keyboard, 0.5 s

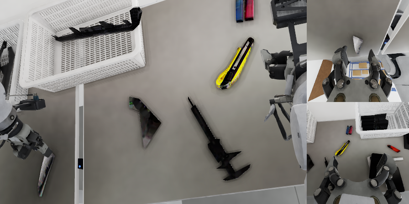R 76 523 289, -2 58 82, 100 0 3, 121. L -608 674 179, -4 94 -34, 99 0 -12, 59. Camera 727, -34 87 36, 93 36 0

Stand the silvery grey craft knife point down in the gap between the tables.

L> a1 f35 s2 x3
